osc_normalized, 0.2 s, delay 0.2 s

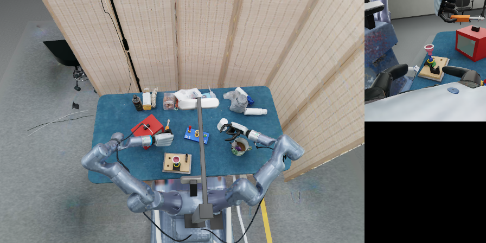R 356 -204 270, -33 92 -21, 94 30 -16, 54, tips -3 88 129, -15 132 148, -20 78 91, -37 79 82, -54 81 72. L 389 142 258, 67 -1 -75, -25 -95 -21, 20, tips -1 97 117, 18 115 148, 19 79 82, 36 83 73, 54 83 67. Camera -119 46 1397, 46 -1 -89, -4 -100 -2

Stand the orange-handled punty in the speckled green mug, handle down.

[-0.016, 0.175, -0.044, 0.169, 0.120, -0.066, 0.02, 0.000, 0.000, 0.000, 0.000, 0.000, 0.000, 0.000, 0.000, 0.000, 0.000, 0.000, 0.000, 0.000, 0.000, 0.000, 0.019, -0.027, -0.007, 0.092, -0.156, -0.130, 1.00, 0.000, 0.000, 0.000, 0.000, 0.000, 0.000, 0.000, 0.000, 0.000, 0.000, 0.000, 0.000, 0.000, 0.000, 0.000]
